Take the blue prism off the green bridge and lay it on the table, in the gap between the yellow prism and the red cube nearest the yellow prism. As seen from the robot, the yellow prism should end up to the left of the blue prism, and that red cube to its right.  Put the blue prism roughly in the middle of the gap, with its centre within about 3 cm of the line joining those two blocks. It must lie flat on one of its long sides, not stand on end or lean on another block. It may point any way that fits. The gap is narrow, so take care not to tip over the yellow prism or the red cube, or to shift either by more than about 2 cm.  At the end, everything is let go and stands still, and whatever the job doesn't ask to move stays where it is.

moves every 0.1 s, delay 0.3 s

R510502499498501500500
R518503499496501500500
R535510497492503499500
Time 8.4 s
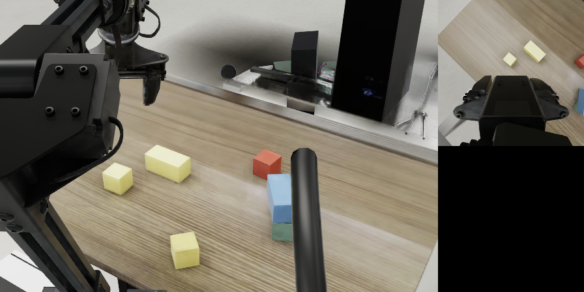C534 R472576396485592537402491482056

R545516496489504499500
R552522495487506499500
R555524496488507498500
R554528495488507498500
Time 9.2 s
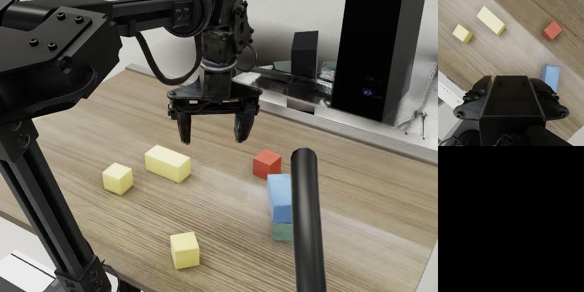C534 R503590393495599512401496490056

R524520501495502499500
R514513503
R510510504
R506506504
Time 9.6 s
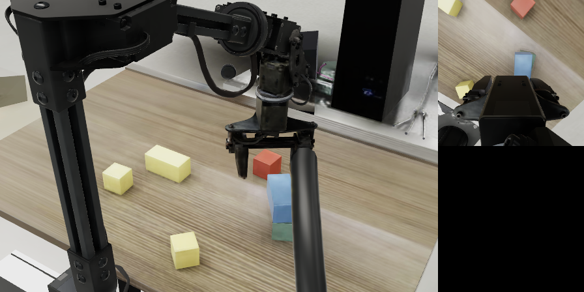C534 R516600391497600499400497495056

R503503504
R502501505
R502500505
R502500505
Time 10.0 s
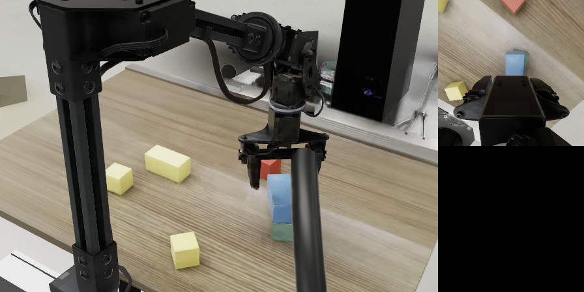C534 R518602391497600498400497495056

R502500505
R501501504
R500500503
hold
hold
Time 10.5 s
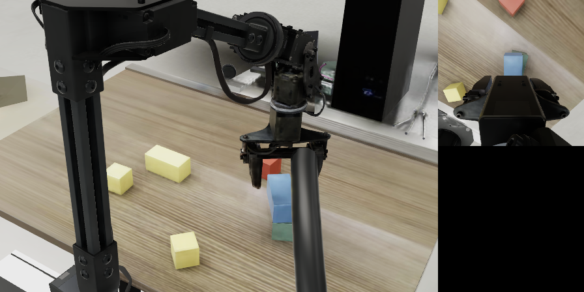C534 R519603392498600499400498495056

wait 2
R499505503
R497510506
R497514504
R497515501
R497513500
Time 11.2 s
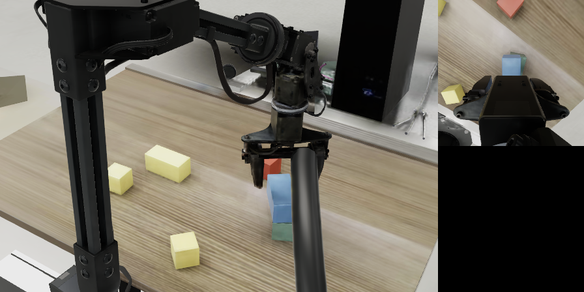C534 R519604393499600500400499494056

R497508500
R496508498
R497508498
R497510498
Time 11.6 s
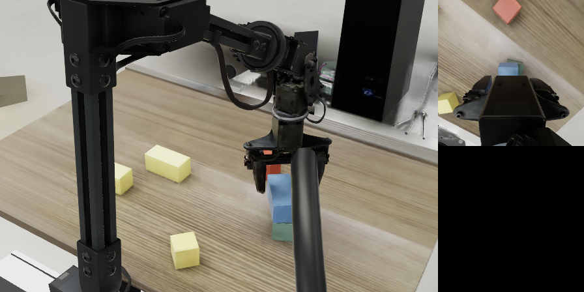C534 R520607395500600501400500494056

R497510498
R497509498
R497506498499500501460
R496504499499500500460
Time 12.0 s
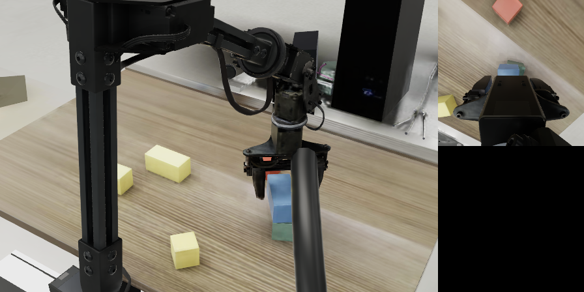C534 R520610395500600502400500494056

R497502498499500500460
R496502498499501501473
R496502498499501501473
R497502499499500501473
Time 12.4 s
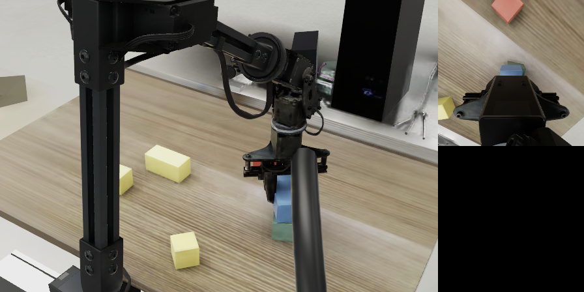C534 R520611395500600501400500494028

R497502499
R497502498
R497502499
R498501499
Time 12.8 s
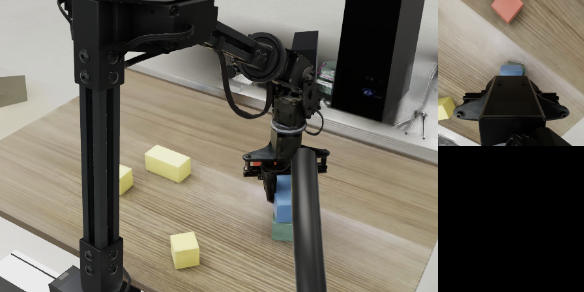C534 R520611395500600501400500494028

hold
R499501499
hold
R498495500
R498489502
R492481513500501500490
R488474523501502499490
R480477540502501498490
R475482551503501499490
R473493552503500499490
R473503547502501500490
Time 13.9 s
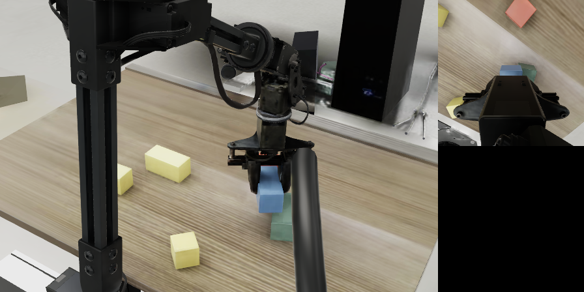C534 R513606401498600498400498499028

R480506535
R487505525
R494503517
R497502513
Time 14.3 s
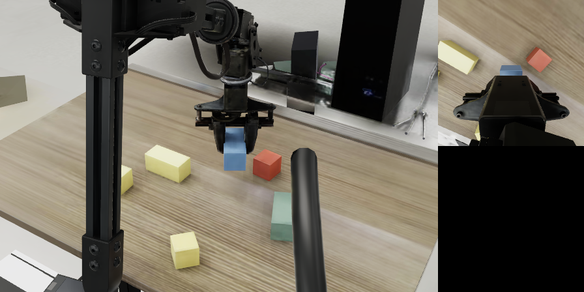C534 R503606417499600500400499500028

R500499509
R503495507
R503493506
R504493506503501499490
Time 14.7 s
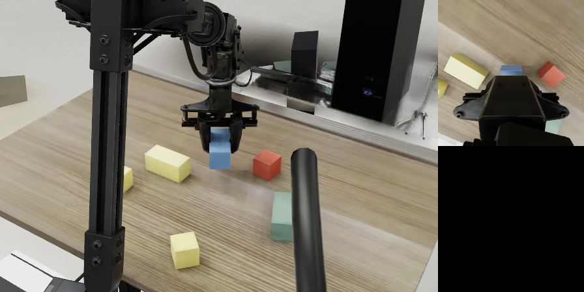C534 R500610420498600498400498499028

R504493505503501499490
R504493505
R503495503
R502497502
R502498501
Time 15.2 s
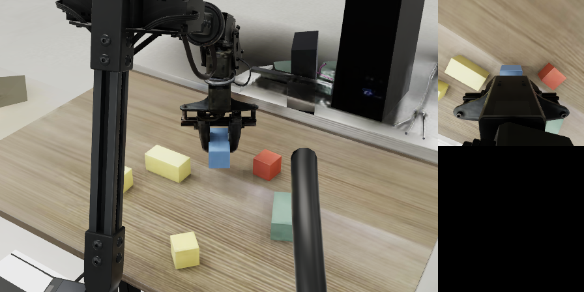C534 R500609420499600499400499500028

R502499501
hold
hold
hold
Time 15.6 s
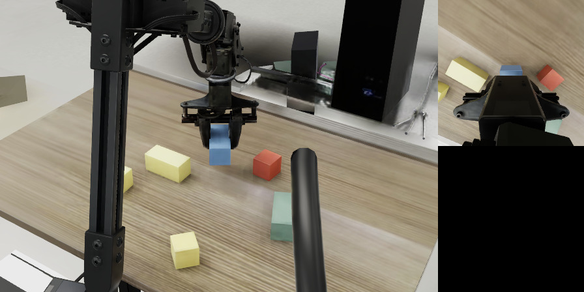C534 R500608421499600500400499500028

R501503499499501500490
R500506498
R501507498499501500490
R501509497499502500490
R501508498
R500508499
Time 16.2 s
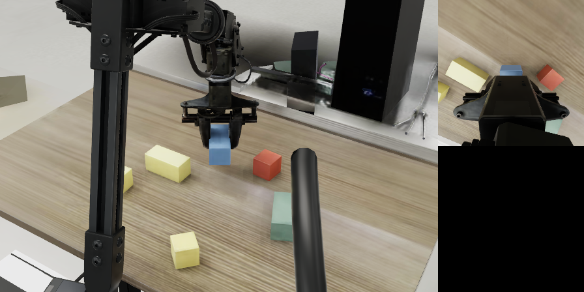C534 R500609421499600500400499501028

R499509499
R499511498
R499511498499501500490
R499511498
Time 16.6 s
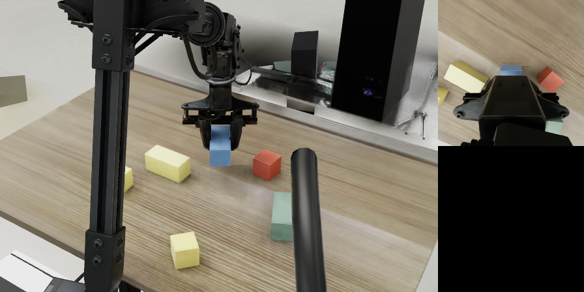C534 R500610422499600501400499502028

R500511498
R500511498
R500511498
R499512497
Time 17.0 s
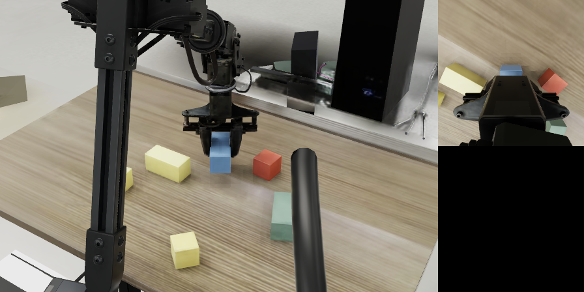C534 R501613422499600501400499503028

R499511498
R499510498
R500510498
R500509498
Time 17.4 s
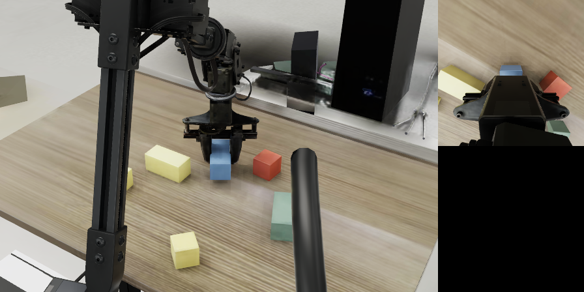C534 R501616422499600501400499503028

R500509498
R499509498
R500500500
R500500500500500500490
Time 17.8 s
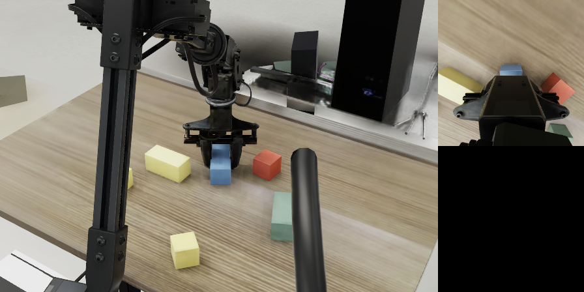C534 R501617422499600501400499503028

hold
R499503498
R499503498499500500519
R500502498499500500519
R500502499500500500516
hold
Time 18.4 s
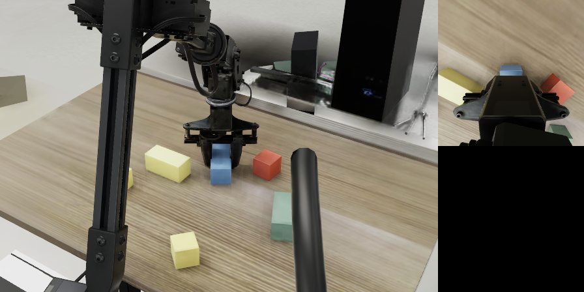C534 R501618422499600502400499503029

hold
hold
hold
R500496500
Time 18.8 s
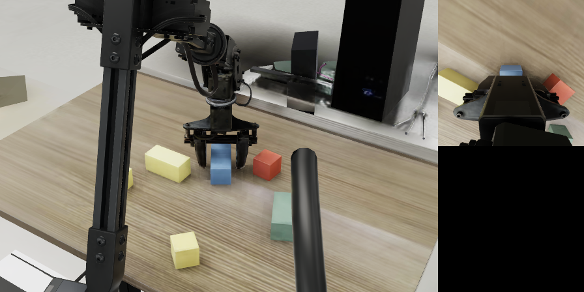C534 R501618422499600502400499503045

R500491500
R500484500
R501479501
R501473501
R501466502
R501463503502499500511
R501463502501500500511
R501475501501500499506
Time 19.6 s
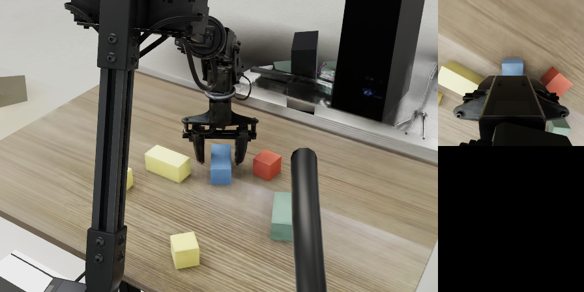C534 R500612421498600498400498503045

R501488501
R500495500
R501496500
R501496500
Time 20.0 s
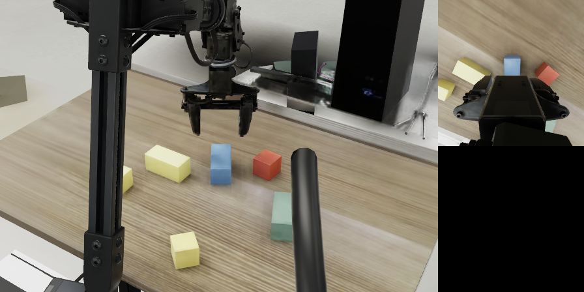C534 R500603422499600499400499503055

R500495500
R500496500
R500497500
hold
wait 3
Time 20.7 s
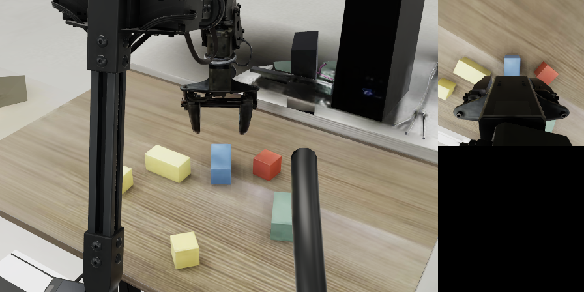C534 R500603422499600499400499503055

hold
hold
hold
hold
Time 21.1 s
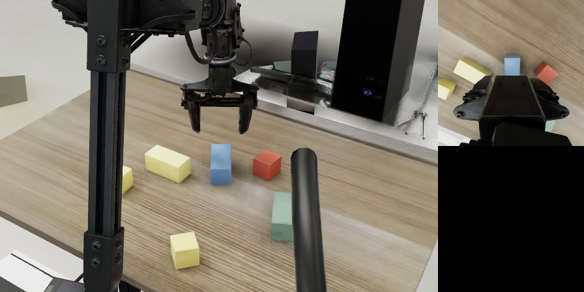C534 R500602422499600499400499503055

hold
hold
hold
hold
